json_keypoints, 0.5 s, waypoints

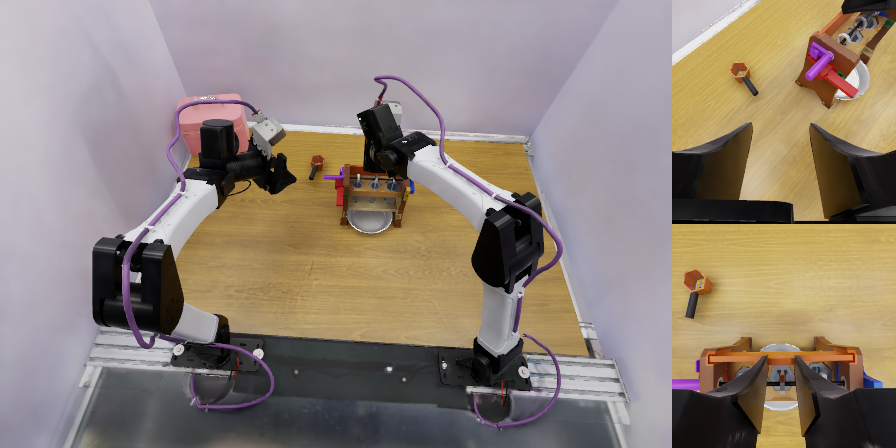R 453 -44 179, 77 2 -64, 2 -100 0, 28. L 389 181 203, 63 -68 -38, -73 -68 0, 58. Camera -171 36 843, 54 2 -84, 6 -100 2
{"right": {"points": [361.3, -46.2, 256.5, 452.7, -20.4, 179.3, 453.6, -68.1, 179.2]}, "left": {"points": [314.0, 262.9, 248.3, 360.6, 154.6, 203.3, 418.2, 207.8, 203.3]}}

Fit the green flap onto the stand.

{"right": {"points": [361.5, -45.3, 256.3, 451.8, -7.9, 177.8, 453.2, -79.9, 178.2]}, "left": {"points": [313.9, 262.9, 248.2, 360.6, 154.7, 203.2, 418.0, 207.7, 203.2]}}
